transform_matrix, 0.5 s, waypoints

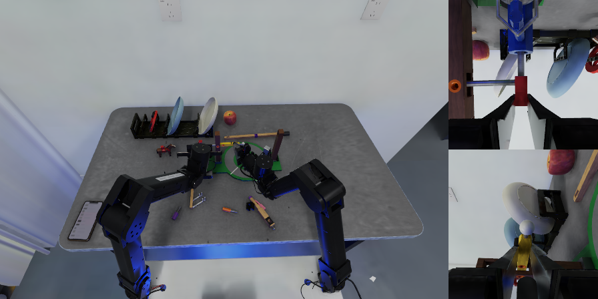R 489 -25 125, 87 50 -1, 1 -5 -100, 14. L 487 118 147, 94 2 -34, -1 100 1, 14. Camera -106 49 832, 63 -3 -78, -4 -100 1
right matrix: 0.500 0.011 0.866 0.489 -0.865 -0.049 0.500 -0.025 0.048 -0.999 -0.015 0.125; gripper: 0.014
left matrix: -0.336 -0.014 0.942 0.487 0.001 1.000 0.016 0.118 -0.942 0.007 -0.336 0.147; gripper: 0.014

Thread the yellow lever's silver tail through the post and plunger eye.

right matrix: 0.508 0.014 0.861 0.490 -0.861 -0.036 0.508 -0.025 0.038 -0.999 -0.007 0.124; gripper: 0.000
left matrix: -0.341 -0.013 0.940 0.486 -0.009 1.000 0.010 0.118 -0.940 -0.005 -0.341 0.147; gripper: 0.025
